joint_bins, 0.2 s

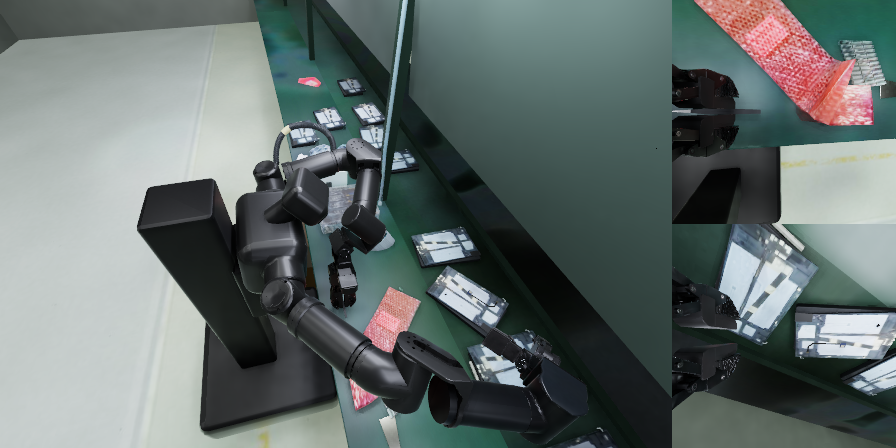R joints 62 -126 -37 -48 -16 -50 25, 628 -417 153, 55 39 -74, 60 43 67, 19. L joints 78 175 87 -119 139 58 45, 165 -122 81, -2 -30 -95, -100 4 1, 7. Camera 34 -578 1019, 15 65 -75, 97 -24 -1

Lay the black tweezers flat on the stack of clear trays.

128 128 128 128 128 128 128 62 111 122 135 124 142 130 123 0
